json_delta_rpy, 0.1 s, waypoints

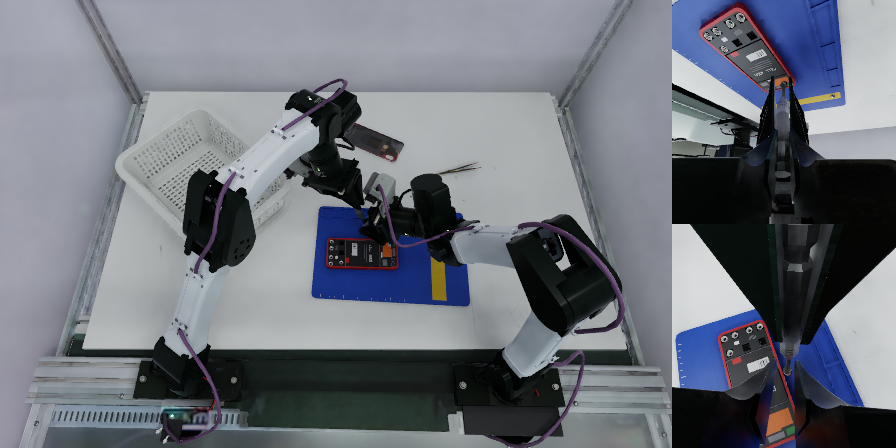R 321 -32 67, 37 82 -43, 91 -42 -1, 23. L 335 -10 135, -12 -23 -96, 91 -42 -1, 14. Camera -157 15 946, 48 1 -88, 2 -100 -1

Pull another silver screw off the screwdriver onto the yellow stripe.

{"right": {"position": {"x": 0.6, "y": -1.4, "z": -1.9}, "rotation": {"roll": -0.3, "pitch": 0.2, "yaw": -0.3}}, "left": {"position": {"x": -0.1, "y": 0.1, "z": -0.1}, "rotation": {"roll": 0.1, "pitch": 0.4, "yaw": -0.2}, "grip": 0.00}}
